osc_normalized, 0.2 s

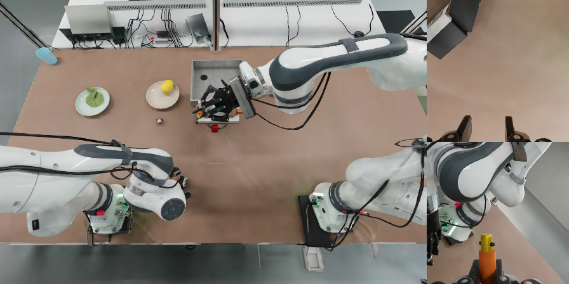R 243 73 415, -29 90 -33, 61 45 66, 15. L 104 257 117, 46 33 -82, -53 85 4, 34. Camera -54 20 937, 35 1 -94, -1 -100 -1

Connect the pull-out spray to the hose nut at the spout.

[0.000, 0.000, 0.000, 0.000, 0.000, 0.000, 1.00, -0.103, -0.100, 0.040, -0.073, 0.165, -0.109, 0.19]
